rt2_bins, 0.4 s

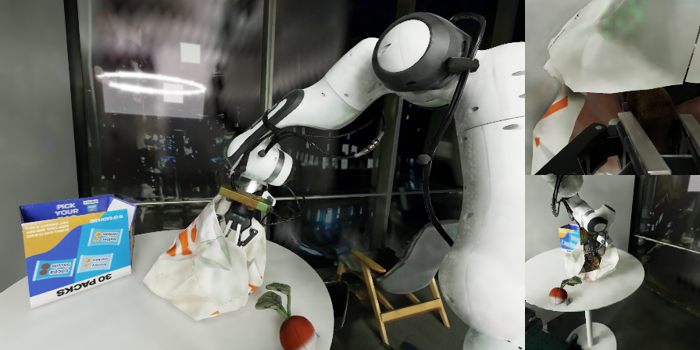R 587 78 119, 1 41 -91, 77 58 27, 33. Camera 1 459 452, 75 -65 -15, -65 -76 5

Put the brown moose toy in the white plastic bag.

0 140 120 106 91 96 179 255
